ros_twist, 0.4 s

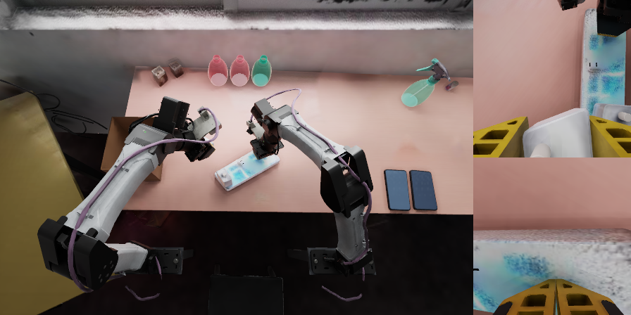R 359 -56 37, -10 18 -98, 45 -87 -21, 0. L 345 127 184, 33 -45 -83, -79 -61 2, 41. Camera 51 36 852, 34 -1 -94, 0 -100 1

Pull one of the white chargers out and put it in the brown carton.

right_twist: {linear: {x: 0.001, y: 0.000, z: 0.011}, angular: {x: 0.00, y: 0.00, z: 0.00}}
right_gripper: {position: 0.000}
left_twist: {linear: {x: 0.003, y: 0.026, z: 0.008}, angular: {x: -0.01, y: 0.01, z: 0.00}}
left_gripper: {position: 0.000}
